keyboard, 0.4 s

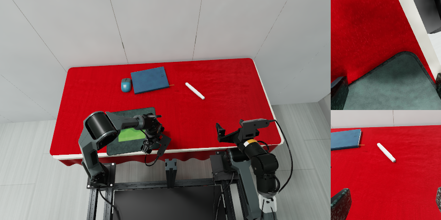R 255 748 318, -21 47 86, 98 9 19, 100. L -77 977 318, 4 100 1, -48 3 -88, 100. Camera 992, -2 89 46, 100 2 0

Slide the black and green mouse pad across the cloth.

L> d10 r1 s9
